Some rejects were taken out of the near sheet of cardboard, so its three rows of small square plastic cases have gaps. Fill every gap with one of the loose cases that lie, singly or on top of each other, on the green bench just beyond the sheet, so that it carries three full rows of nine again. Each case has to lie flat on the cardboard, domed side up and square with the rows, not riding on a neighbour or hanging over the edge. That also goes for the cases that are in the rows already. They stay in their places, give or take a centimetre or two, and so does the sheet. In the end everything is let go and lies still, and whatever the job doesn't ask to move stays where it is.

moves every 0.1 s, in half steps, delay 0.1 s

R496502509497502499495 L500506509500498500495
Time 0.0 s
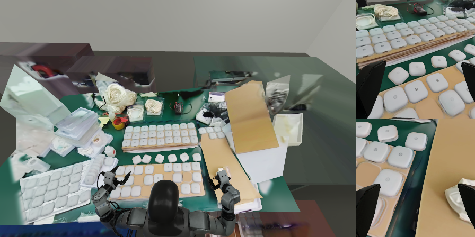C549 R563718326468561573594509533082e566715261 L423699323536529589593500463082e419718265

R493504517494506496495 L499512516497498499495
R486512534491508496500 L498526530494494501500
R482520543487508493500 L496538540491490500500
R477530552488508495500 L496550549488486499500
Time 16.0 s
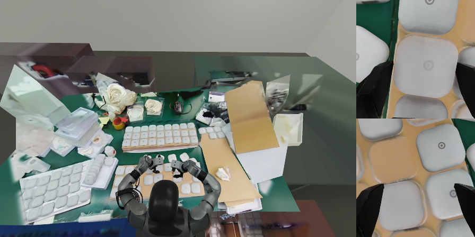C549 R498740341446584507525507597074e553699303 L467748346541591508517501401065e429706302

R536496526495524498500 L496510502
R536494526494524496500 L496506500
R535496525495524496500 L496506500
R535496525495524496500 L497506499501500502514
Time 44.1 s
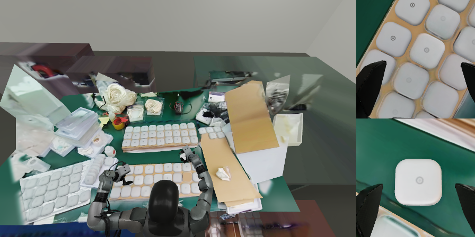C549 R519745372469582548587504550076e544702306 L425726324546585528550501413081e411690266

R496490506 L501496502
R498492505
R497494504
hold
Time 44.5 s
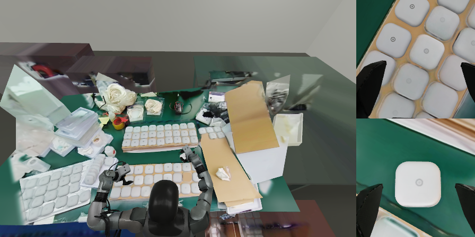C549 R518744372469582549587503550076e543702307 L425726324546584528550501413081e411690266

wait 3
R496522506
R495544512500502500500
R498558510
R504558503
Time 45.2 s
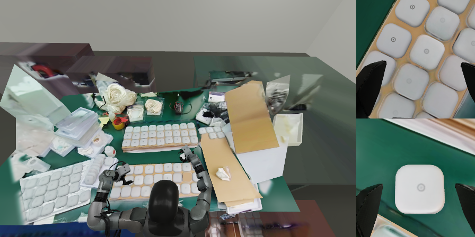C549 R517749374469581549587504549076e541704307 L425726324546584528550501413081e411690266

R506540499
R505522497
R505510497
R502508495
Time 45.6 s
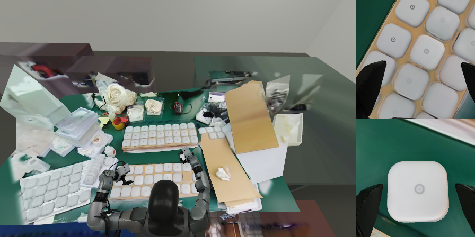C549 R518753374469581550588503548076e540705307 L425726324546584528550501413081e411690266

R502508495
R502508495
R501506497499498498478
R499504498499498498478
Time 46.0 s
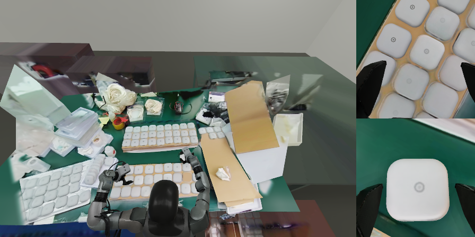C549 R518754374470581550587503549068e540705307 L425726324546584528550501413081e411690266

R500502500499500498486
R502502499499502498491
R502502499500500500491
R499500498500500500491
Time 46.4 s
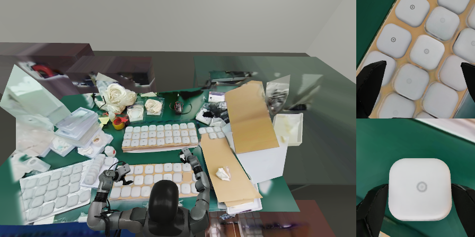C549 R518754374470581550587503549064e540705307 L425726324546584528550501413081e411690266

R499488498
R501474497
R500456500
R497438504
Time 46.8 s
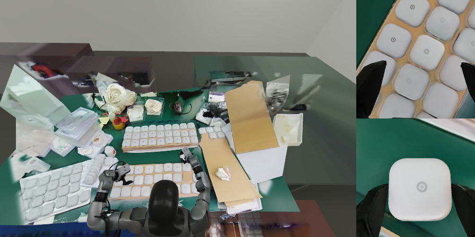C549 R518751373471582549587502549064e541704306 L425726324546584528550501413081e411690266

R497448490502492504490
R499464476502484504490
R497478454502470504490
R494482440502458504490
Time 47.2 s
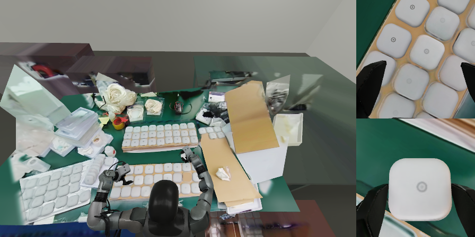C549 R519745370467582547583502555064e547703305 L425726324546584528550501413081e411690266

R497486428501452502490
R492486423502448504490
R488488425502448504490
R490488429503448505490
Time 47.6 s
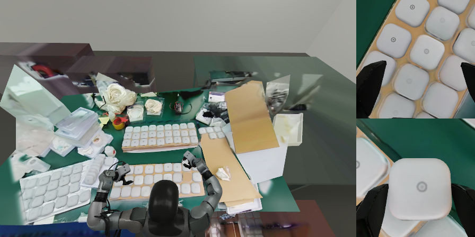C549 R520744358457583537568502574064e556702299 L425726324546584528550501413081e411690266

R493490434503450505490
R498490438504450503490
R498492443504450503490
R499492449504452503490e517500476
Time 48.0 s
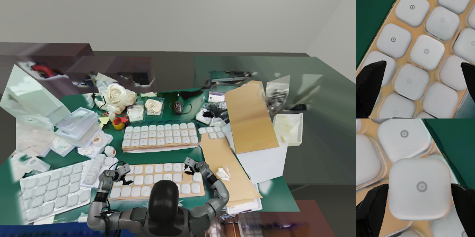C549 R519744346447582522543504590064e563700293 L425726324546584528550501413081e411690266

R501494468502468504490e510504484
R502490477504472503490
R503488480505474502490
R508494480505474502490
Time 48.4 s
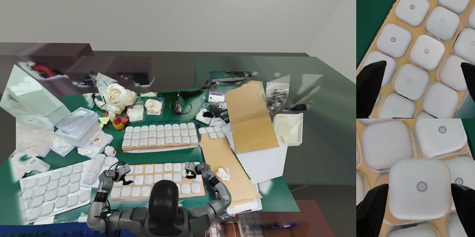C549 R518744339442581509522504598064e565700291 L425726324546584528550501413081e411690266

R505496484503482501490
R505496488501484502490
R508496489501486502490
R508498489501484502490
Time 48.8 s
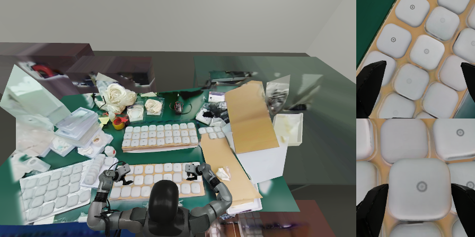C549 R518743335441581502508504600064e565700290 L425726324546584528550501413081e411690266

R507498487503484501490
R507498487503486501490
R506496490503488501490
R505496497501494502490
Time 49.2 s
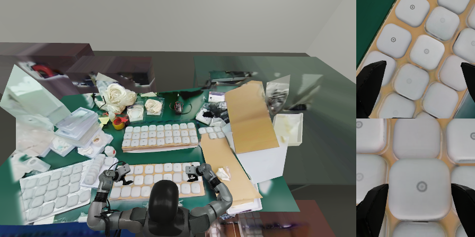C549 R518744332441581496498503600064e566700289 L425726324546584528550501413081e411690266

R505496502
R505496504
R505496504
R505496504
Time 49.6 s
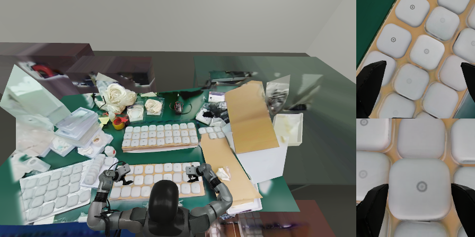C549 R518744331441581495497503600064e566700289 L425726324546584528550501413081e411690266

R503496505
R502496504
R502498504
hold
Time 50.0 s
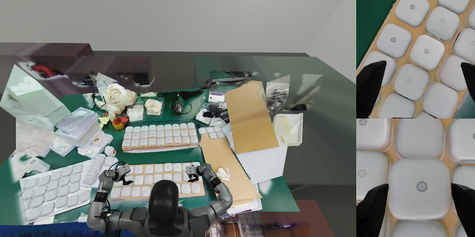C549 R519743332441580496497503600064e566700289 L425726324546584528550501413081e411690266

hold
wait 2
R499508498
R499518498499500503490
R497528499
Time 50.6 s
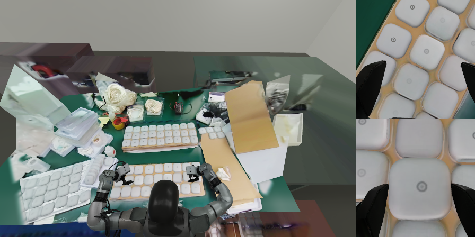C549 R519744332440580496497503600064e565700289 L425726324546584528550501413081e411690266

R498532501
R499528498
R499524498
R499514498
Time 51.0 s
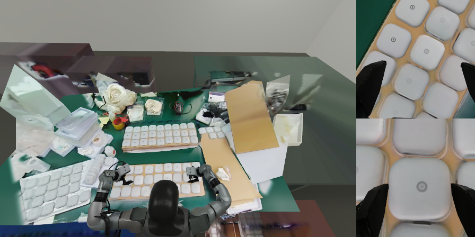C549 R519748332440580496497503600064e565702289 L425726324546584528550501413081e411690266

R499510498
R500506496
R498506496
R498504496500500500514
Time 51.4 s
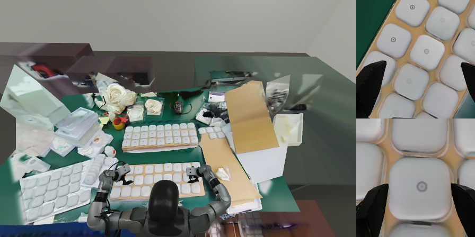C549 R519749332440580496498503600064e564703289 L425726324546584528550501413081e411690266

R498504496500500500506
R496502497
hold
hold
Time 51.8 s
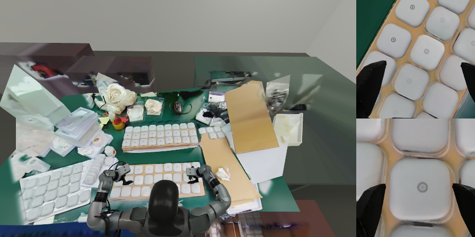C549 R519750332440580496498503600070e564703289 L425726324546584528550501413081e411690266

hold
hold
R500490500
R500480500
R500464500
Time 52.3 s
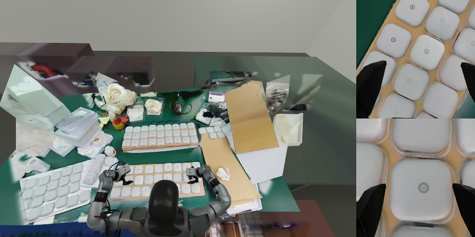C549 R519749332440580496498503600070e565702289 L425726324546584528550501413081e411690266

R499454503
R504454507501504502512
R507460510499508503512
R517454516500514504508
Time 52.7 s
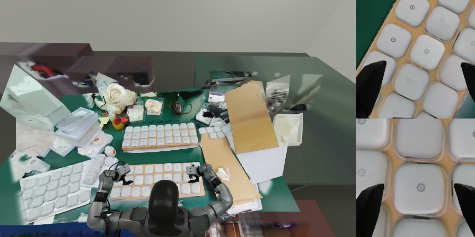C549 R520743332440580497499503600080e566699288 L425726324546584528550501413081e411690266

R522444520503520505500
R528434524504522507500
R526430525504522507500
R516452519504514507500
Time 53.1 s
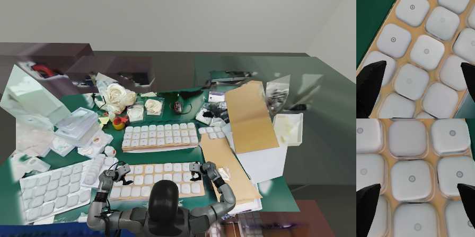C549 R525733336438579505511502599081e568695287 L425726324546584528550501413081e411690266

R507474510502508504500
R499490503
R501494502
R502494504
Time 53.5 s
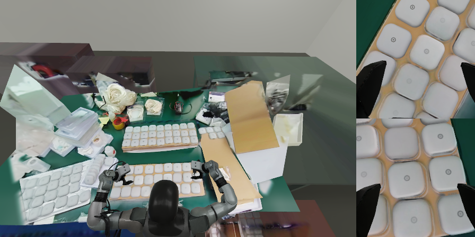C549 R525731336438578507514503599081e569693286 L425726324546584528550501413081e411690266

R502494504
R502496504
R502498504
hold
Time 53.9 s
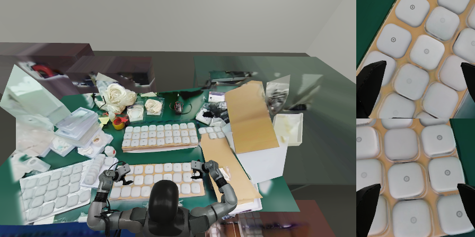C549 R525730337437578507514502599081e569693286 L425726324546584528550501413081e411690266

hold
hold
hold
hold
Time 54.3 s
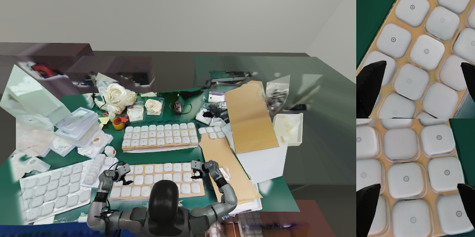C549 R525730337437578507514502599081e569693286 L425726324546584528550501413081e411690266

hold
hold
hold
hold
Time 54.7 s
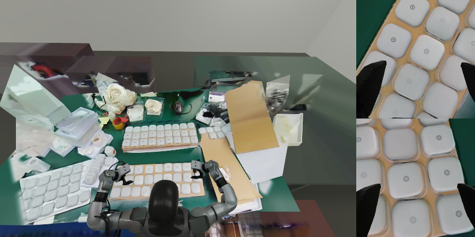C549 R525730337437578508514502599081e569693286 L425726324546584528550501413081e411690266

hold
hold
hold
hold
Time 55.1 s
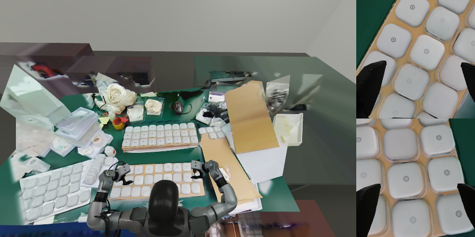C549 R525730337437578508514502599081e569693286 L425726324546584528550501413081e411690266

done
